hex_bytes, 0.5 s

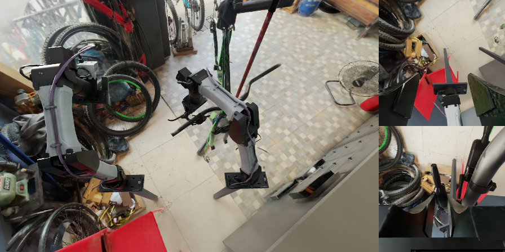R 9 737 464, 1 99 16, 64 12 -76, 23. L -367 584 406, 1 89 46, 100 -1 0, 87. Camera 1908, 1 89 46, 100 -1 0

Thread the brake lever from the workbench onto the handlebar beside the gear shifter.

8027FC7F2808805808FFF800800800800800800000
